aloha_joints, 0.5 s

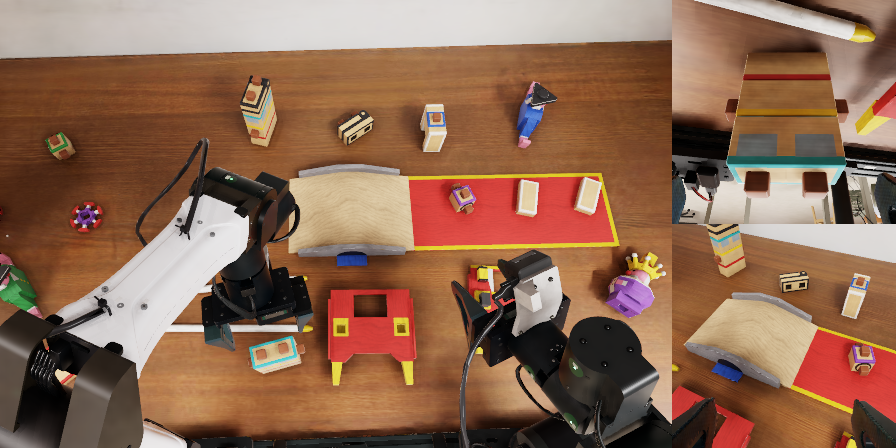R joints 23 19 25 -31 0 0, 212 -157 216, 83 35 -44, 39 -92 0, 66. L joints -26 97 68 -83 15 -36, 168 123 117, -46 -9 -88, 23 -97 -2, 92. Camera 66 30 793, 36 -1 -93, -3 -100 0
[-0.452, 1.688, 1.179, -1.446, 0.265, -0.623, 0.99, 0.396, 0.339, 0.444, -0.545, -0.007, -0.007, 0.70]

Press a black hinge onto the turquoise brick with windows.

[-0.438, 1.694, 1.214, -1.468, 0.266, -0.597, 1.00, 0.396, 0.339, 0.444, -0.545, -0.007, -0.007, 0.71]
